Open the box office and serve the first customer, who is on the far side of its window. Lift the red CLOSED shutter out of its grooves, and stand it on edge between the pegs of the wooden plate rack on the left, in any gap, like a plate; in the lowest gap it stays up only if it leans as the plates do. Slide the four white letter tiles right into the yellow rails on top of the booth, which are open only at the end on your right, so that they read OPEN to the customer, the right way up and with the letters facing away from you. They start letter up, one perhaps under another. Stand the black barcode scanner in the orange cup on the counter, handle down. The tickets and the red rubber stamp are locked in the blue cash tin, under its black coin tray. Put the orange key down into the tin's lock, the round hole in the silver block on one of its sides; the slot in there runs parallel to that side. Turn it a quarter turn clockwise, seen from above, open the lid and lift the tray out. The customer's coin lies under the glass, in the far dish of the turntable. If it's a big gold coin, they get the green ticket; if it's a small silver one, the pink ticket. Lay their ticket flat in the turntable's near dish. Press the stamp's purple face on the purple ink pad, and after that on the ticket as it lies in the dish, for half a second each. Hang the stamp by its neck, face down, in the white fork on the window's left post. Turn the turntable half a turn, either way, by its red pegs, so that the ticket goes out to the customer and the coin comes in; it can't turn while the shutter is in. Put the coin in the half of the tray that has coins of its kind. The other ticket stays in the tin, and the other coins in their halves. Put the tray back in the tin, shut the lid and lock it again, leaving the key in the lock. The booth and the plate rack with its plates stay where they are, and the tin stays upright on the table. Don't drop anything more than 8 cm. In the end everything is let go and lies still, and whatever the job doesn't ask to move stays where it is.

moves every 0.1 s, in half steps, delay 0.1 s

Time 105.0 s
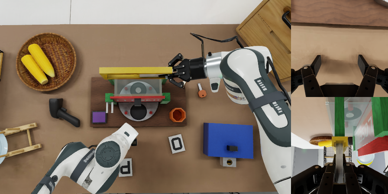C582 R513676297411546496503499400010e591605188 L473720230498600500600502507076e425584149

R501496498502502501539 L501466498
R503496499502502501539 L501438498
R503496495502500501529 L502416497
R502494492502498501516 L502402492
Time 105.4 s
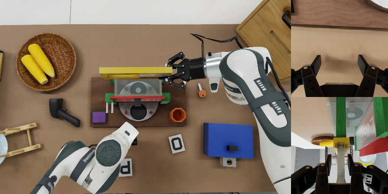C582 R513676298411545498502499400046e591605188 L474715231497600500600503507076e424584147

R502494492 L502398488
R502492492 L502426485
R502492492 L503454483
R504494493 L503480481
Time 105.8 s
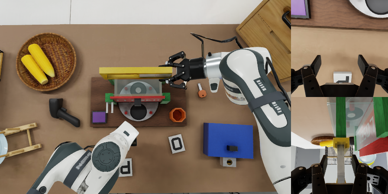C582 R513676298411545498502499400050e591605188 L473704231495600501600505507076e422582141

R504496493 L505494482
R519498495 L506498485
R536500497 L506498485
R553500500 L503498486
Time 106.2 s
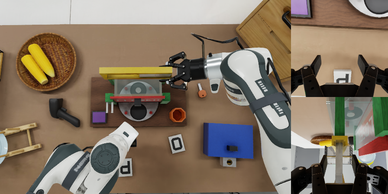C582 R514675297411545498502500400050e592604187 L474703231496600501600504508076e421582140

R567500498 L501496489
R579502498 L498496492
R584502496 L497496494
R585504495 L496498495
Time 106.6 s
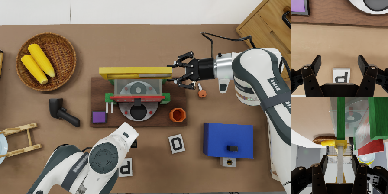C582 R523675298410544499501500400050e595603187 L474703230498600500600502507076e421582139

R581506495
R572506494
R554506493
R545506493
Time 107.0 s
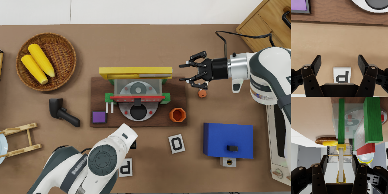C582 R534675299410544500501500400050e598603187 L474702229497600500600503507076e421582138

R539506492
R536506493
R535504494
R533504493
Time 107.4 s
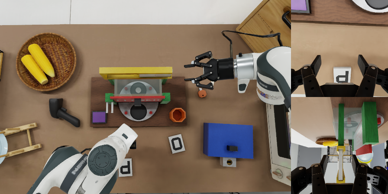C582 R538675299410544500501500400050e599603187 L474702229497600500600503507076e421582138

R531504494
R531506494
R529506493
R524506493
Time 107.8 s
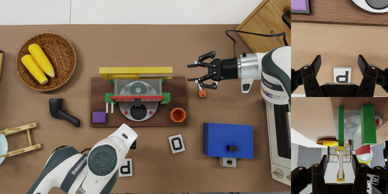C582 R541675299410544500501500400050e600603187 L474702229497600500600503507076e421582138

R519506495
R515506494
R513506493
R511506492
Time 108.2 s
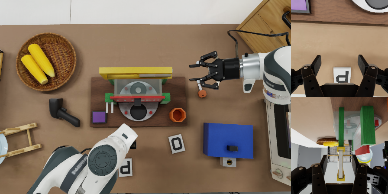C582 R542675299410544500501500400050e601603187 L474702229497600500600503507076e421582138

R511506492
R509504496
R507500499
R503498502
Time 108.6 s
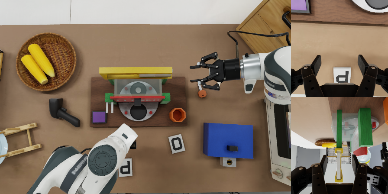C582 R543676297411545498502500400050e601603187 L474702229497600500600503507076e421582138

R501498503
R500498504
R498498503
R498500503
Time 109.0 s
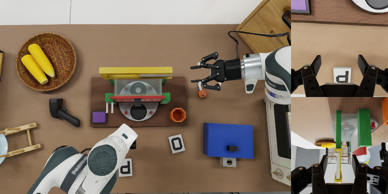C582 R543676297411545498503500400050e601603187 L474703229497600500600503507076e421582138

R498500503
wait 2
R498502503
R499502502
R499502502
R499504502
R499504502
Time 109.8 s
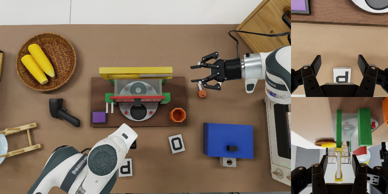C582 R543676298411545498503500400050e601603187 L474703229498600500600502507076e421582139

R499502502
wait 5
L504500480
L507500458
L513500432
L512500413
